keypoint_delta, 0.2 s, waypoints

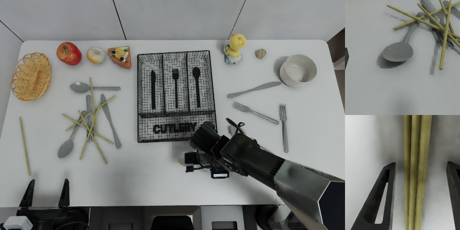R 137 685 46, -1 100 2, -4 -2 100, 34. L -335 603 -25, -1 11 99, 100 -8 2, 92. Camera 699, 1 96 27, 100 -1 0

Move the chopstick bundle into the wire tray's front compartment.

R500504500501499505502501483
